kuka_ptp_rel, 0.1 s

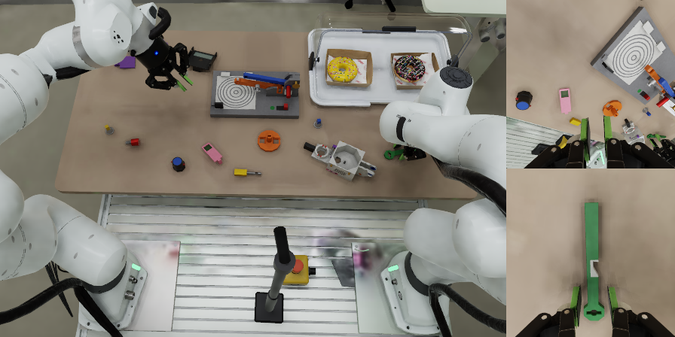R joints -17 -27 26 -167 22 142 66, 327 -391 18, 0 0 -100, -97 -25 0, 36. L joints -28 -24 14 -138 -22 121 -46, 420 217 201, -1 -42 -91, 71 -64 29, 20. Camera -208 25 1051, 42 1 -91, 2 -100 0

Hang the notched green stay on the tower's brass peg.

R: PTP_REL {A1 0.02, A2 -0.08, A3 0.05, A4 -0.07, A5 0.09, A6 0.00, A7 -0.03}
R: GRIP(36.2)
L: GRIP(20.6)
